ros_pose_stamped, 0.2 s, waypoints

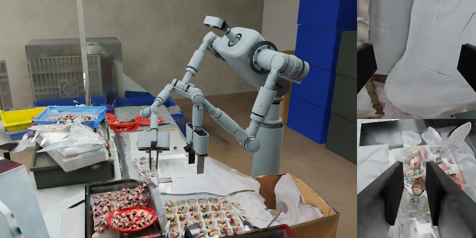R 593 205 56, 23 68 -70, 95 -32 0, 23. L 456 407 134, 1 -1 -100, 1 -100 1, 88. Camera 999 1680 857, -32 -88 -34, -94 34 0
right_pose: {position: {x: 0.5927, y: 0.2050, z: 0.0563}, orientation: {x: -0.749, y: -0.537, z: -0.317, w: 0.225}}
right_gripper: {position: 0.0230}
left_pose: {position: {x: 0.4558, y: 0.4074, z: 0.1340}, orientation: {x: 1.000, y: 0.005, z: 0.005, w: 0.005}}
left_gripper: {position: 0.0878}

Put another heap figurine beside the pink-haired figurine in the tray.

right_pose: {position: {x: 0.5928, y: 0.2030, z: 0.0544}, orientation: {x: -0.749, y: -0.538, z: -0.315, w: 0.224}}
right_gripper: {position: 0.0227}
left_pose: {position: {x: 0.4561, y: 0.4072, z: 0.1340}, orientation: {x: 1.000, y: 0.006, z: 0.006, w: 0.006}}
left_gripper: {position: 0.0876}
